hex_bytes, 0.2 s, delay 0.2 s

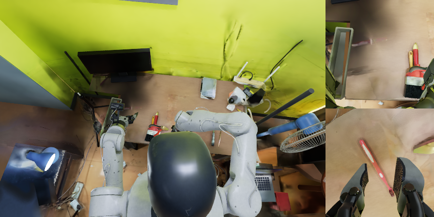R 75 1272 280, -13 99 -10, -84 -5 54, 36. L -223 1075 369, 11 57 81, 99 -2 -12, 121. Camera 1359, -1 94 34, 100 1 0

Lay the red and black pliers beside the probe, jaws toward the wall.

8B78D682C7D081A8C6B3B800800800800800800000
